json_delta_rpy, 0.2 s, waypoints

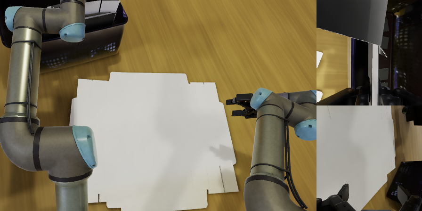R 538 -471 269, 23 74 -64, 18 61 77, 85. L 921 149 279, 36 14 -92, 87 32 38, 11. Camera 136 -5 1114, 43 -18 -88, -8 -98 16

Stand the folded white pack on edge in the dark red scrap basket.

{"right": {"rotation": {"roll": 0.0, "pitch": 0.0, "yaw": -0.1}}, "left": {"position": {"x": 0.1, "y": 0.0, "z": -0.2}, "grip": 0.26}}
